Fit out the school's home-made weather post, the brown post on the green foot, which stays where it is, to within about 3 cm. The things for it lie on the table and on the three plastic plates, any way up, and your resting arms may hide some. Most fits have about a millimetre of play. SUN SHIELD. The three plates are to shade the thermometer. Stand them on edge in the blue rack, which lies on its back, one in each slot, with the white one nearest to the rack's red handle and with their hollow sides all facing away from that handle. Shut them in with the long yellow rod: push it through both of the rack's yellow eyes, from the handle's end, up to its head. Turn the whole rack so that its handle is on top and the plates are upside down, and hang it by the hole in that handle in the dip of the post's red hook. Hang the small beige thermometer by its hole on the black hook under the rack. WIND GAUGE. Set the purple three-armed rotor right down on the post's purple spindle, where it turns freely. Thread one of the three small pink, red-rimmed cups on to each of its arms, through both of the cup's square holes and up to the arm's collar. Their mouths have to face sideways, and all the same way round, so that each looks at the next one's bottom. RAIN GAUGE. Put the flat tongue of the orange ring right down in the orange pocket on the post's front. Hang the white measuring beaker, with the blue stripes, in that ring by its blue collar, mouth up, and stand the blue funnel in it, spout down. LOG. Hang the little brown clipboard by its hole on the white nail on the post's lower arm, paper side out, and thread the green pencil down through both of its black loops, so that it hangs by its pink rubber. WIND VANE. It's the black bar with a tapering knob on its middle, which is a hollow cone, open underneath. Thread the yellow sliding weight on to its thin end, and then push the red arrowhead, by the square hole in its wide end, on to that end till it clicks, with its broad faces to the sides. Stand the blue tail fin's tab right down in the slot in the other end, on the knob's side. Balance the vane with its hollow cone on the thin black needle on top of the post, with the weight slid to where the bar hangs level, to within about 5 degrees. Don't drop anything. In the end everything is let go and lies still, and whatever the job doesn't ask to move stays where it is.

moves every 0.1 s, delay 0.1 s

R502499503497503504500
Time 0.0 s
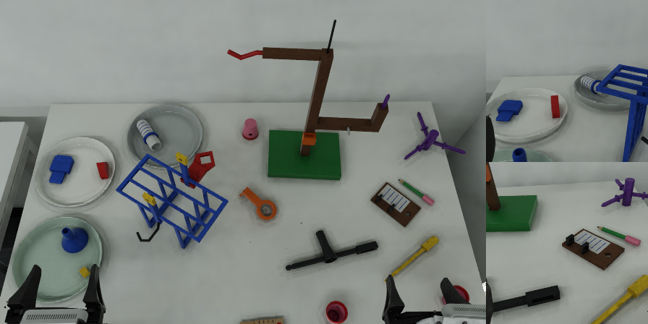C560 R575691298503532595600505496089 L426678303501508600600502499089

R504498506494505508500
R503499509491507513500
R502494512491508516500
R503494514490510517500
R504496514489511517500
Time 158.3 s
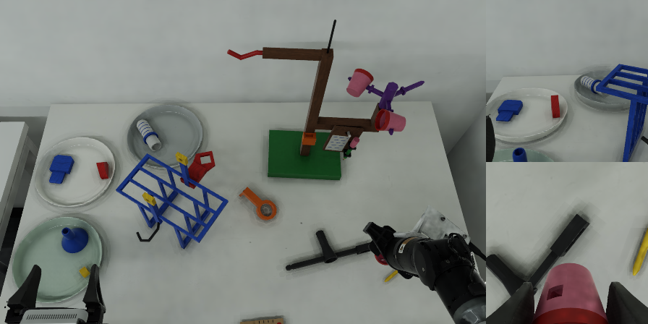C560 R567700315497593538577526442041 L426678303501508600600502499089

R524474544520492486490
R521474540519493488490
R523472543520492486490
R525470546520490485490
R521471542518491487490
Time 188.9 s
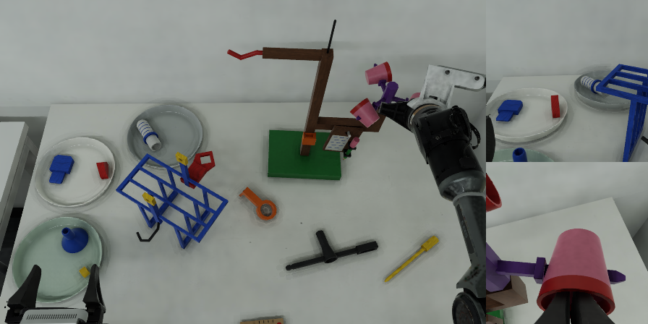C560 R582667371522571567595499469000 L426678303501508600600502499089

R492499495
R493498494
R493495492
R493494491
R494496492
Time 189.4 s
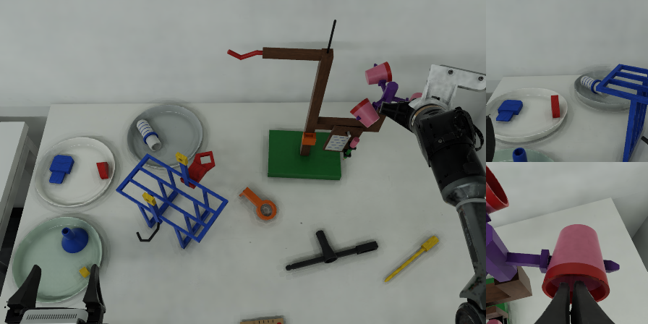C560 R581663368522571567595500469000 L426678303501508600600502499089

R495497494
R495502498
R494505500
R494507502
R494507502
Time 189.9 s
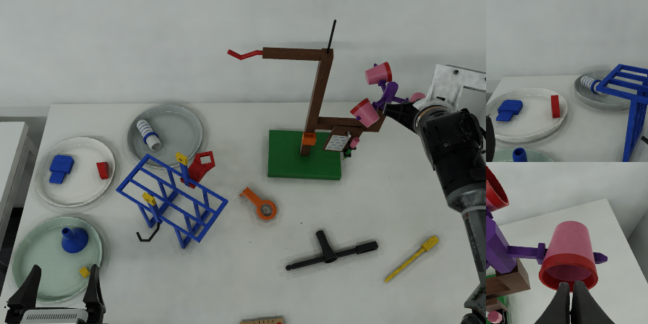C560 R582660366523570567595499469000 L426678303501508600600502499089

R494507502
R494507502
R495507502
R496505502
R497504503
R498502503
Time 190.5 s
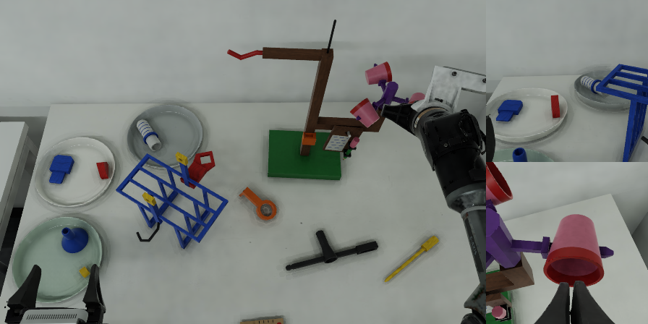C560 R580661366521571567595501469000 L426678303501508600600502499089

R499502503
R500502502
hold
hold
hold
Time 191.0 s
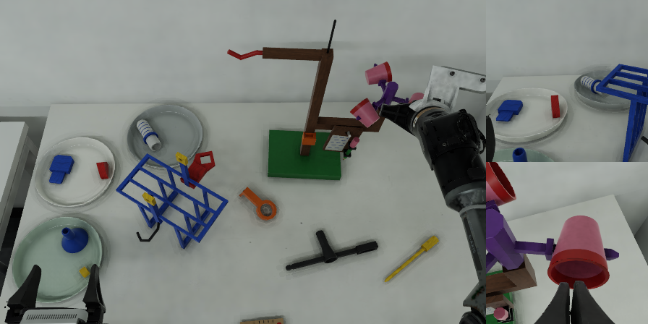C560 R580662366521571567595501470000 L426678303501508600600502499089

hold
R490490494503504499514
R481480488506508499506
R471477484509510500506
R470475481511511500500
R475479483510510500500
R476492487508510498507
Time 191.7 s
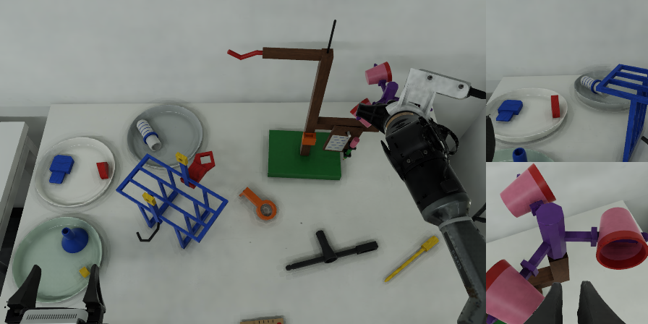C560 R568657363525565572593505464008 L426678303501508600600502499089

R476503491507509495506
R476509494506509493500
R485509497504508493500
R491510499505507492500
R497509499505508491500
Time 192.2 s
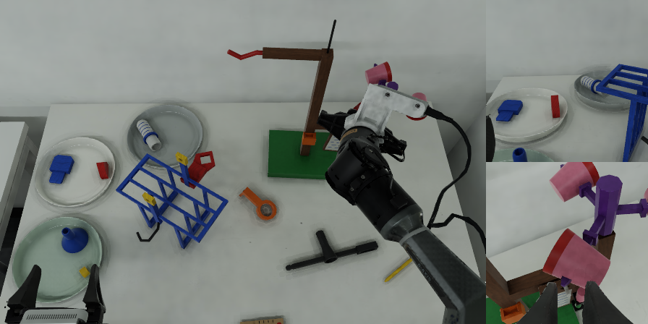C560 R553659361529558576591508459014 L426678303501508600600502499089

R499507499506508490500
R502505500506508490500
R506502499505507491500
R508499499505507491500
R511497498504507491500
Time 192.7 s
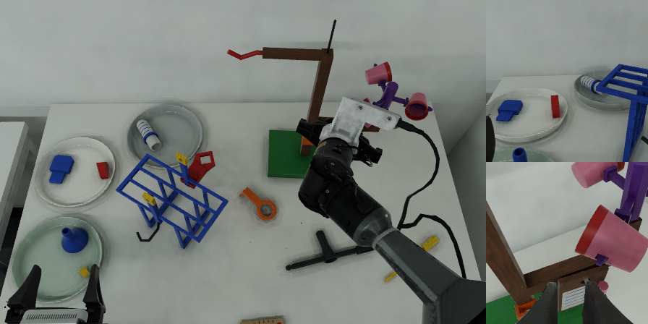C560 R546664362532553579591507459014 L426678303501508600600502499089

R513497499505508490500
R515498500506509489500
R516498501507509488500
R517496500506509489500
R518492498505508491500
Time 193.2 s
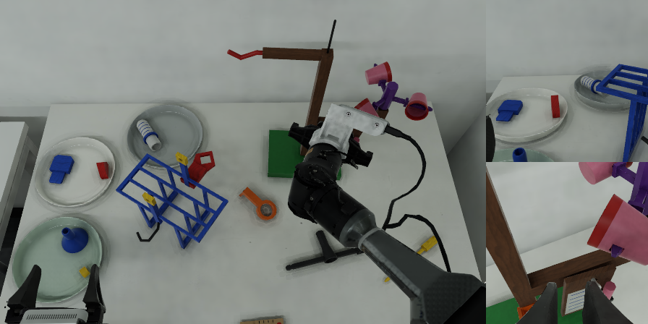C560 R544667364535549580590505457014 L426678303501508600600502499089

R519489497504508492500
R519488496503508492500
R519488496503508492500
R519488496503507492500
R517489497503507493500
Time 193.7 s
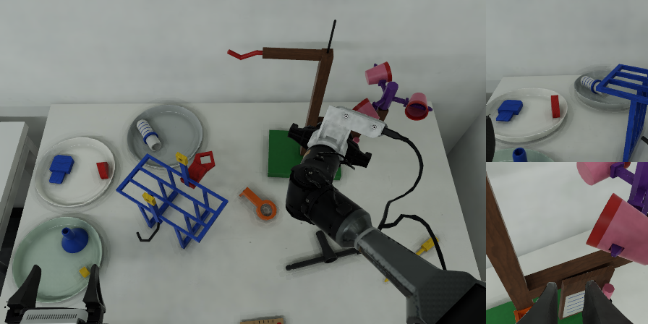C560 R545667364537547580590503456014 L426678303501508600600502499089

R513492497502505495500
R510495497501504497500
R506497498501503499500
R503498499
R502499499
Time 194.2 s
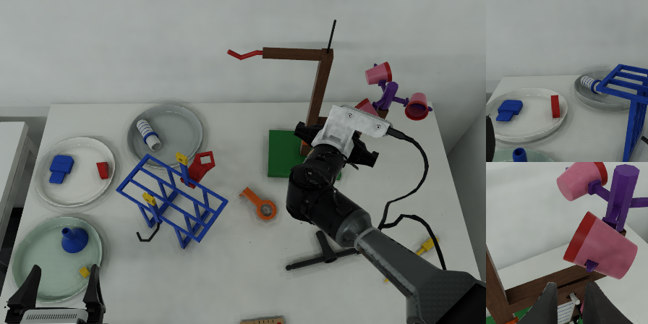C560 R549665363544543579588499452014 L426678303501508600600502499089

hold
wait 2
R502499502
R503498504
R505497506
R506496508
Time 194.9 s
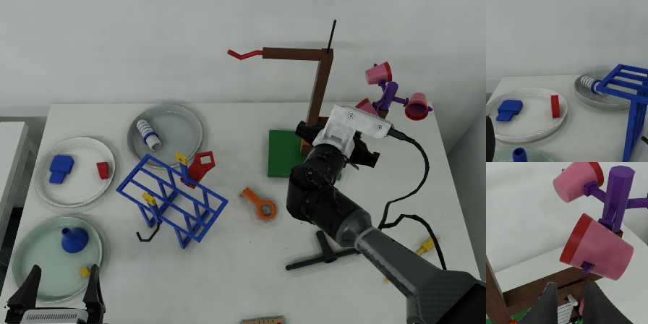C560 R549665363544543579587500451014 L426678303501508600600502499089

R506495509
R505496509501498501500
R502498508
R502499508
R504499508
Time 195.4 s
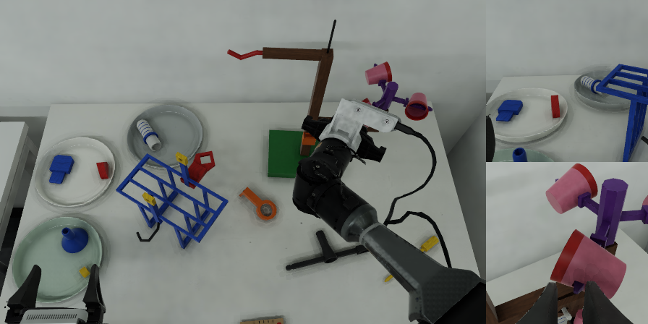C560 R552663365545542579587500451014 L426678303501508600600502499089

R505499508
R506499508
R505499509
R505499509
R505500509500498499500
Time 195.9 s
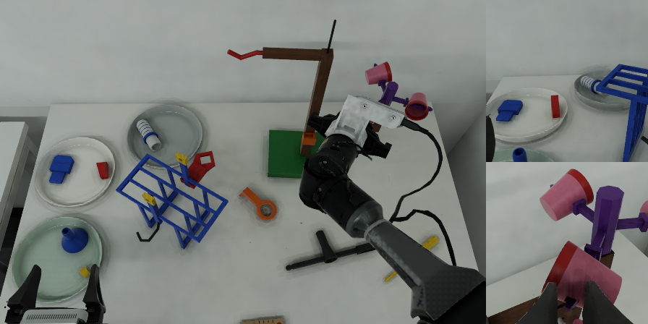C560 R555663367545542579587501450014 L426678303501508600600502499089

R505500509
R503500507
R502502507
R502502507
R502504505499499500500
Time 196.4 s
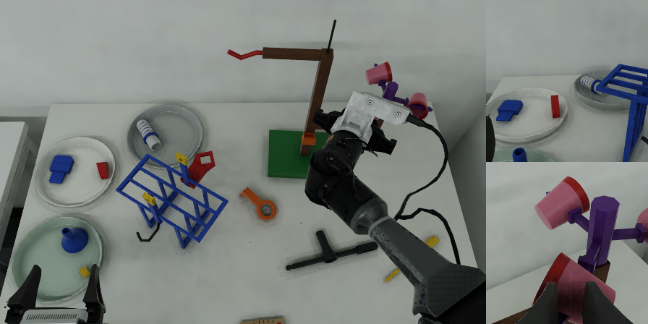C560 R557663369545542579587500451014 L426678303501508600600502499089

R501506502
R500506502
R501506502
R500505502
R500505502
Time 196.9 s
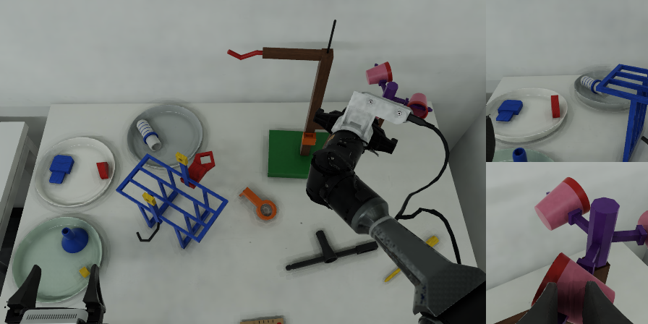C560 R557663369545541579587500451014 L426678303501508600600502499089

R500505502
R500505502
R500505502
R500504502
R501503501
R500500500
hold
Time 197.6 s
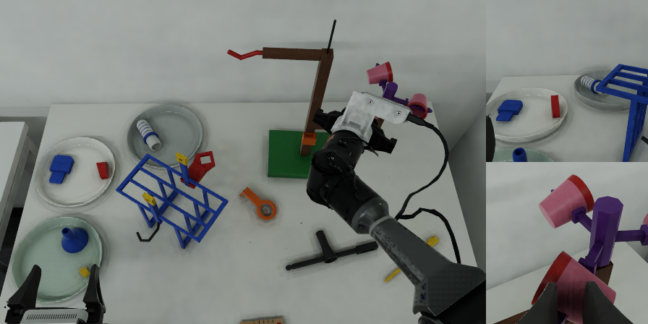C560 R557663369544542580588500452014 L426678303501508600600502499089

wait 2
R494502495
R489503491499501501500
R489503490
R488501489
R488498489
R489498489
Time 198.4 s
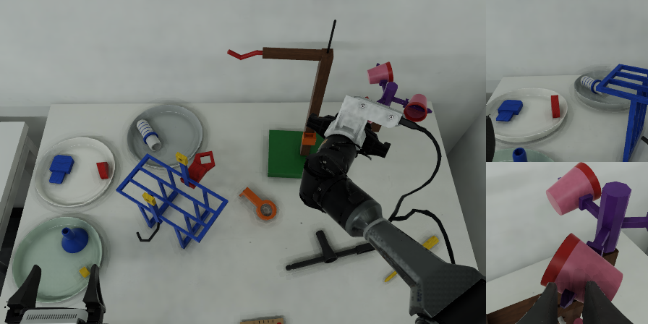C560 R554665367544543579588499452014 L426678303501508600600502499089

R492497491
R493497492
R492497491
R491497491
R491497491
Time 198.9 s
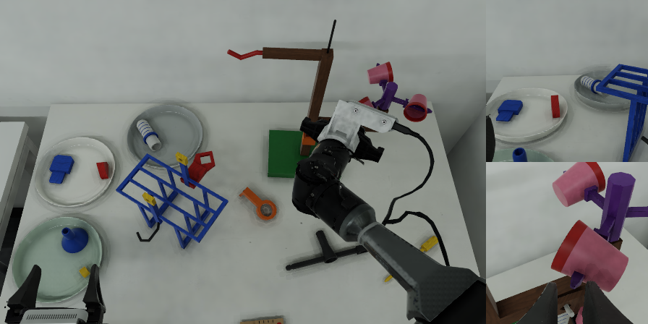C560 R551665365544543579587499452014 L426678303501508600600502499089

R493497492
R495497494
R497497495
R498497496
R498497496
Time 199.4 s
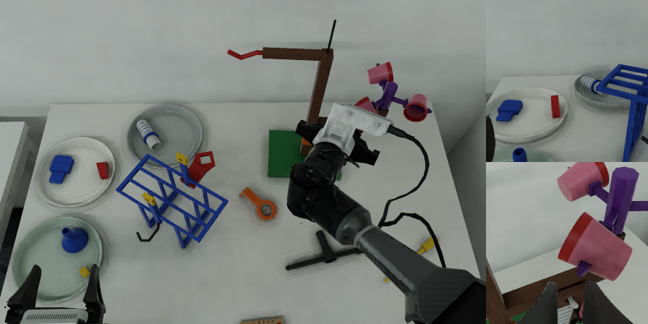C560 R549665364544543579588499452014 L426678303501508600600502499089

R498497496
R499497496
R499497498
R500497499
R500497499
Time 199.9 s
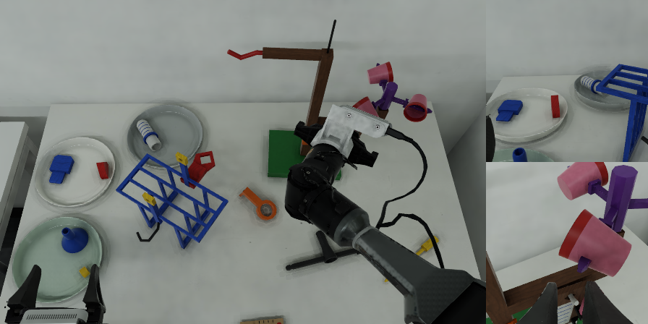C560 R549665363544543579587499451014 L426678303501508600600502499089

R500498499
R500498499
hold
hold
hold
hold
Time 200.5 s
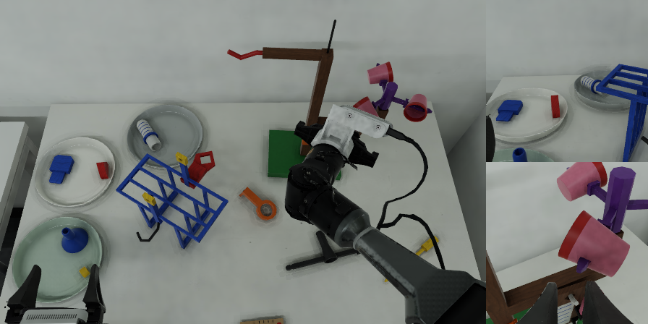C560 R549665363544543579587500451014 L426678303501508600600502499089

hold
R495502497498494499500
R489504494495488499500
R487512494492483498500
R486518495489481498500
R484524496489479497507
R484525496489478496507
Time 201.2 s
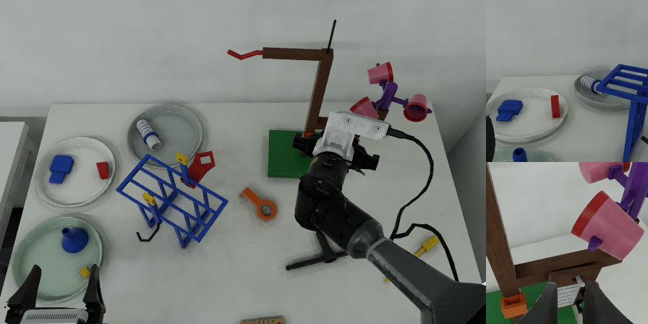C560 R546667360533549581594495465015 L426678303501508600600502499089

R482525496490477496510
R481525497491477497506
R480525497492476497509
R480526496492476498507
R479526495493476498511
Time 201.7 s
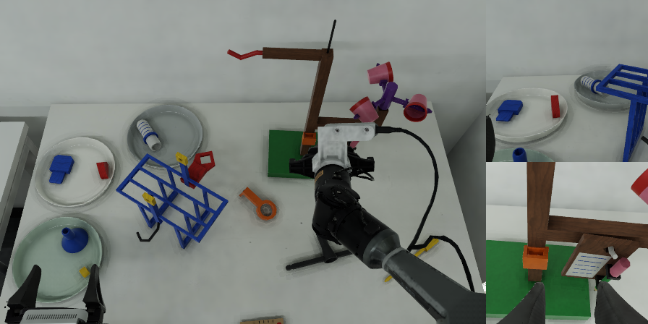C560 R541677358513558581599484495029 L426678303501508600600502499089

R478526495494475499508
R477526494495475500511
R477525493496475501507
R476529492496475502511
R476532492496475503508
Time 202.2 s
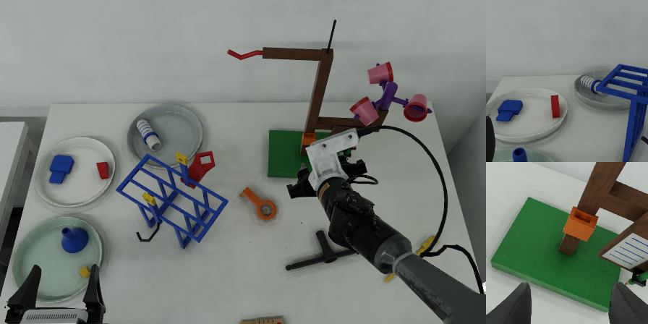C560 R536688355493564577594478527045 L426678303501508600600502499089

R476531491497475505512
R475530491498474506508
R475530489498475510507
R475530488499477514500
R476529488500481520500
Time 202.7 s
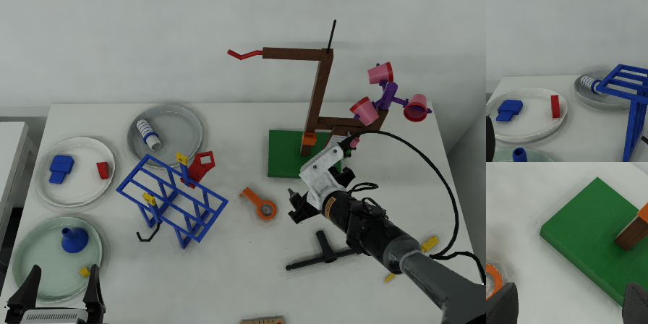C560 R531701350469567567578478559060 L426678303501508600600502499089

R476526490501484525500
R478521491503487527500
R480513494505491526500
R484503499506496523500
R487497503507499521500
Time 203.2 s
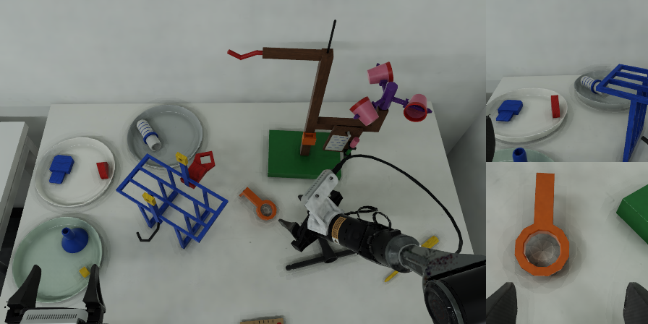C560 R525716342443562554564493576061 L426678303501508600600502499089

R489494505508501520500
R491493506508502519500
R493490508508503517500
R494488510507504516500
R495488511506505515500
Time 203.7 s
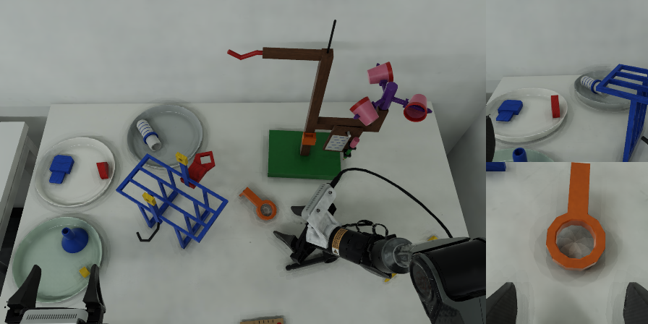C560 R522721338433554551559496581061 L426678303501508600600502499089

R496488510506505514500
R497488510506506514500
R498486512506506513500
R499483514506507513500
R499481515506507512500
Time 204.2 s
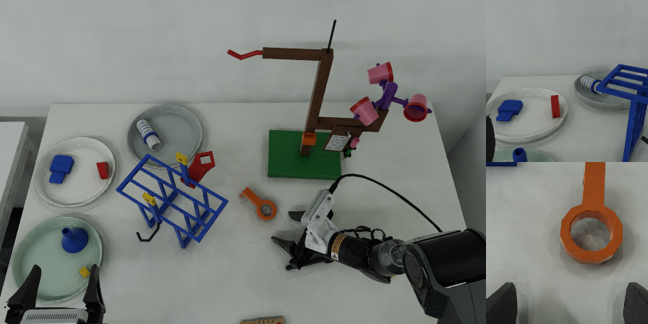C560 R521724336431552550557498582061 L426678303501508600600502499089

R499481515506507512500
R499481515505507512500
R499481515505507512500
R499482514505506511500
R498484511505505509500
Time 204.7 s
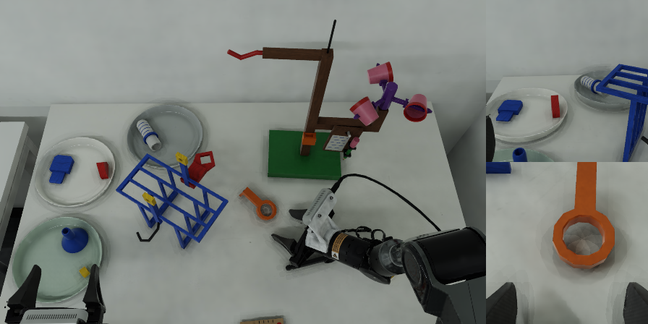C560 R521723338431549552560499580061 L426678303501508600600502499089

R497486507504503507500
R497489504503501505500
R497493501502500503500
R498496500
R499498500
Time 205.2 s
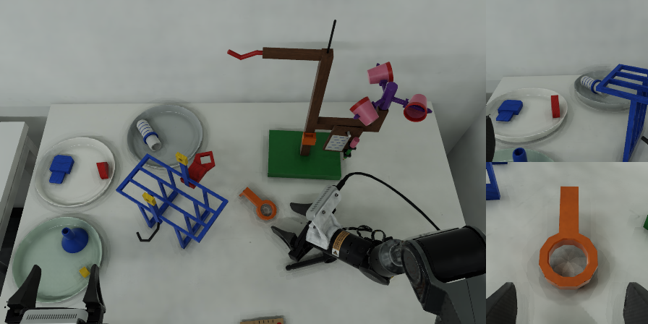C560 R521720340430543557563500578061 L426678303501508600600502499089

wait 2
R490501505500499499500
R482503510499499498500
R482504511
R485507512
R488508512499501498500
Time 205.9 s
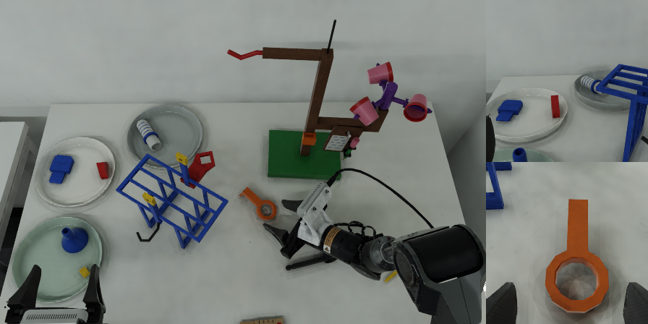C560 R516720342429543556562499579061 L426678303501508600600502499089

R489507512
R492505509
R494504508
R494504508
R493504509
